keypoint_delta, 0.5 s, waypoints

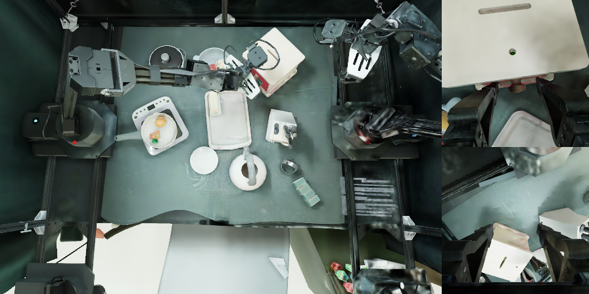R 343 695 344, -1 100 0, -40 0 -92, 60. L 111 874 406, 55 73 40, 59 0 -80, 47. Camera 946, -1 98 18, 100 1 0

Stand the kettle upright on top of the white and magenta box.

R461504461511501498484500502 L486466485485514503460523493
